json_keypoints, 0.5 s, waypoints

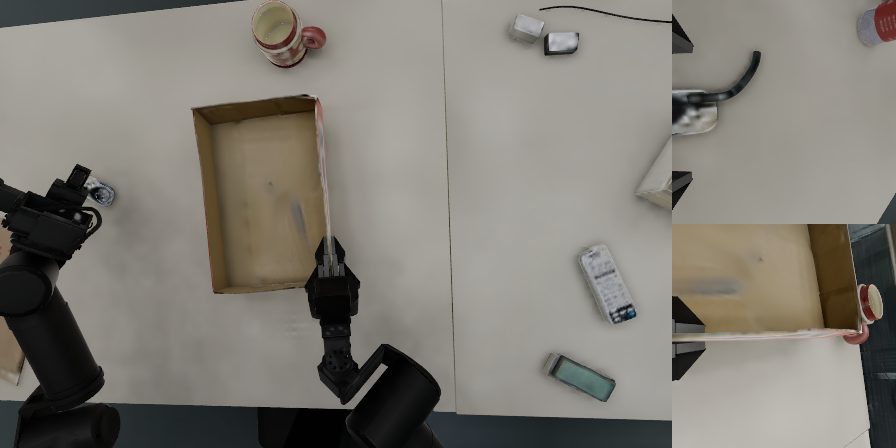R 385 -100 94, 77 14 -62, 6 -99 -15, 7. L 499 424 71, 34 51 -79, 84 -55 0, 84. Camera 447 -197 739, -3 13 -99, -2 -99 -13
{"right": {"points": [292.3, -116.9, 168.7, 384.0, -86.3, 96.2, 385.6, -113.0, 92.1]}, "left": {"points": [458.0, 362.4, 165.8, 542.1, 395.1, 71.2, 455.2, 452.3, 70.9]}}

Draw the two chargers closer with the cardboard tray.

{"right": {"points": [328.6, -114.8, 211.1, 431.0, -88.3, 153.5, 435.5, -107.6, 156.0]}, "left": {"points": [457.6, 362.9, 165.7, 542.1, 395.5, 71.0, 454.5, 453.1, 70.8]}}
